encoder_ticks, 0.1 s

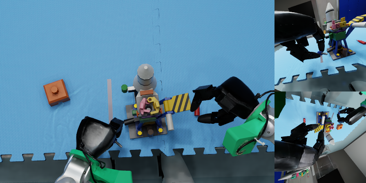R joints -42 -82 65 0 24 -30 -12, 272 -121 204, -11 68 -72, 73 55 41, 18, tips -2 70 133, -2 96 131, -43 38 56. L joints -22 56 -62 -24 33 32 13, 252 81 76, 24 -12 -96, -73 64 -26, 11, tips 11 -78 130, 11 -92 130, -37 -38 67. Camera 79 29 1040, 29 -2 -96, -7 -100 0
1576,1115,2788,2044,2316,1708,1917,18,-2,70,133,-2,96,131,-43,38,56,1797,2687,1339,1776,2421,2412,2197,11,11,-78,130,11,-92,130,-37,-38,67

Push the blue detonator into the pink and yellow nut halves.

1601,1152,2790,1960,2328,1766,1822,26,-2,70,133,-2,96,131,-43,38,56,1824,2700,1395,1799,2328,2319,2263,0,11,-78,130,11,-92,130,-37,-38,67
